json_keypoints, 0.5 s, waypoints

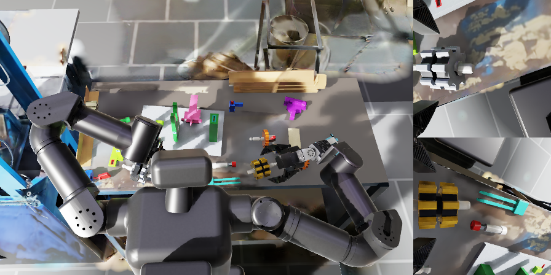R 285 -298 55, 17 58 -79, 88 27 39, 90. L 281 168 79, 10 23 -97, -93 37 -1, 91. Camera -323 -65 1276, 52 -1 -85, -2 -100 0
{"right": {"points": [264.1, -367.9, 150.8, 236.6, -312.8, 34.1, 333.4, -283.5, 76.8]}, "left": {"points": [269.0, 139.5, 195.2, 229.5, 188.1, 78.8, 332.5, 147.0, 79.5]}}

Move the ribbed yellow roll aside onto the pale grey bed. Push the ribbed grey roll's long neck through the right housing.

{"right": {"points": [264.0, -367.8, 150.8, 236.0, -312.8, 33.9, 334.0, -283.2, 77.1]}, "left": {"points": [270.7, 141.0, 181.0, 230.4, 191.4, 65.3, 334.0, 149.3, 65.0]}}
